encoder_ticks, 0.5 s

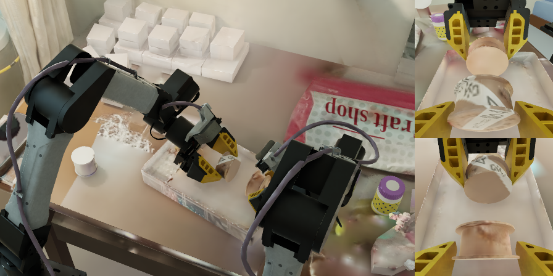R joints -8 96 48 -33 -53 -80, 301 -140 72, 21 78 -59, 97 -25 1, 57. L joints -19 123 71 -21 72 72, 327 -51 72, -22 -93 -30, -97 24 -1, 56. Camera -385 -273 1052, 60 22 -77, 34 -94 0
1952,3144,2592,1676,1445,1141,57,1827,3445,2861,1808,2866,2871,56

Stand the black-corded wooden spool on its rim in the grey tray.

1985,3156,2570,1744,1454,1201,41,1796,3457,2826,1911,2854,2788,42
